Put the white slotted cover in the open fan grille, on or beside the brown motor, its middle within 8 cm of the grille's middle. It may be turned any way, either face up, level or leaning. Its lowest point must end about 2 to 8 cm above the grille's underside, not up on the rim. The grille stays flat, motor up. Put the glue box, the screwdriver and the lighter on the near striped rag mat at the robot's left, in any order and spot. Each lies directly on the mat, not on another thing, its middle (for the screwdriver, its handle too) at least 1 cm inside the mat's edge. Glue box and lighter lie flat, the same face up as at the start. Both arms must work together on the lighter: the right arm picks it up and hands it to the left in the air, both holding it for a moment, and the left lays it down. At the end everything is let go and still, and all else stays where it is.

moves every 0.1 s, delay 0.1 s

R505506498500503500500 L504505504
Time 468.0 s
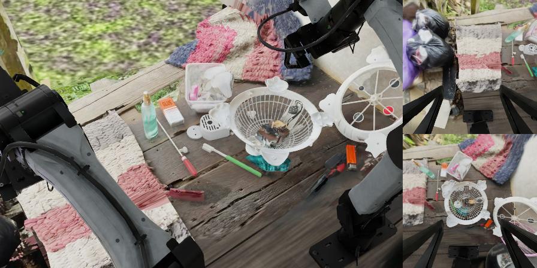C548 R551644432474588540583500555098 L436645359476589539585499553098

R509513497500505500500 L508509509
R517522493501510500489 L514517516499500500492
R523525492503514500489 L519518521500499500492
R525526493505517500494 L520519523501498501495
R525526496506518500491 L519519524501496501492
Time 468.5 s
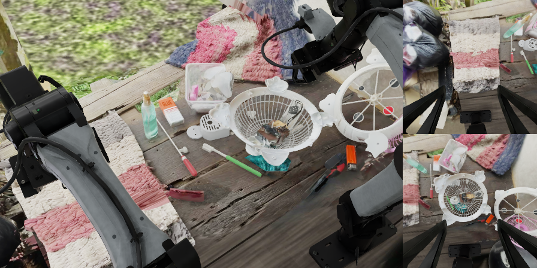C548 R558655427480590540589499546087 L443653366481591536587499550091

R525527498506518500491 L518519525502495502492
R526527499506519500495 L517520526502495502500
R520518502505514501500 L510513520502495502500
R519518502505515501492 L510513521502495502493
R519521501506515500492 L512517523502495501493
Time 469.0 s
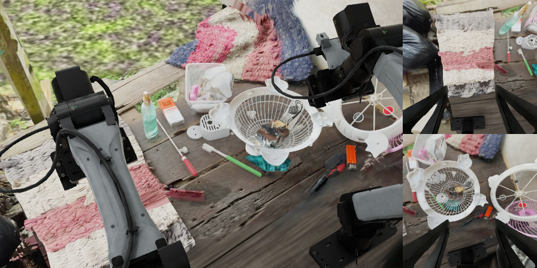C548 R566666424489589544596497529077 L451661374481591536587499550081

R522529497505517500500 L519526527500496500500
R517520499505514500500 L513521521499496500500
R517518501505515500493 L511519522500496501493
R517521501505516500493 L513519524501496501493
R521529498505518499500 L518525527500497501500
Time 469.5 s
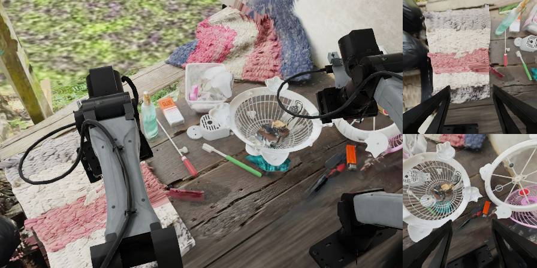C548 R573679422499588547599496511065 L459670383481592534586499550070

R517521499505515499500 L514520521500497500500
R516520501505515499493 L512520521500496501492
R517521502506516500493 L514520523500496501492
R520529499505518499500 L519526527499497501500
R516520500505515499500 L515522520
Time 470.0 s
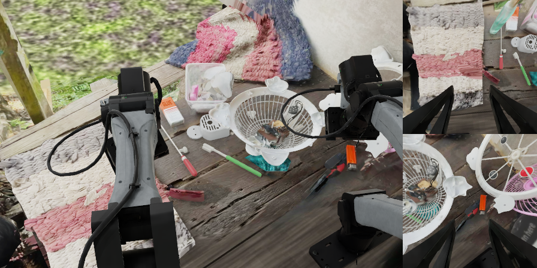C548 R580692418509588546600494492058 L467680392482593533587500550063

R516519501506515499493 L513522520500497501493
R518521502506517499493 L514521521500497501493
R521529498505519499500 L519526526
R516521500505515499500 L515522520
R514513502506513499500 L515519522500497500493
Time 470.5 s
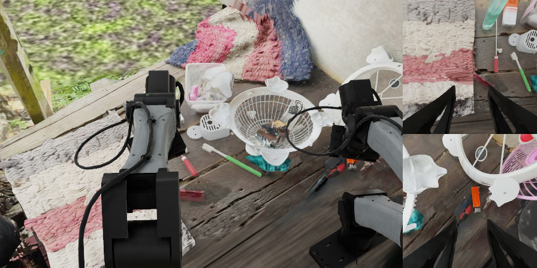C548 R586705415518588544596493475051 L474691400482594529587501550056

R512508505507511499500 L515517524501497501493
R513511503505511499500 L519521529500497501500
R510509502504509499500 L516516524
R507503503504506499500 L515514524501497501492
R505498504504504499500 L513512523502497501492
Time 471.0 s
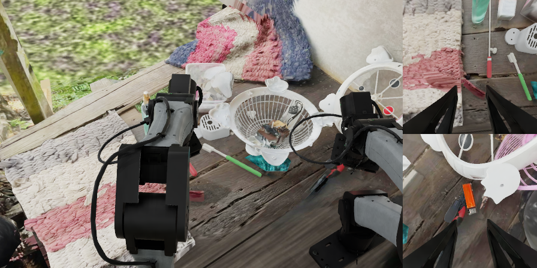C548 R588709415523586545594494465051 L481700407483595527586501551046

R504498503503503499500 L514514524
R504499502502503499500 L513514520500498501500
R504499501501502499500 L510511517
R503499500 L506505513
L505504510
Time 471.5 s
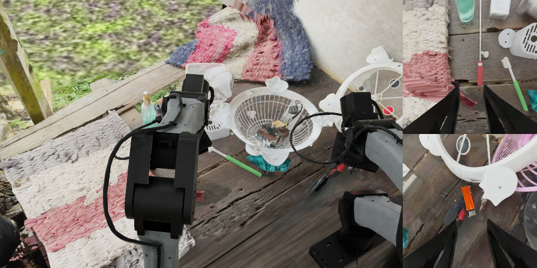C548 R589709416524585546593494463051 L486705414483595527586500552042

L504504508
L505505509
L504505509
L504505509
L504504509500499501500
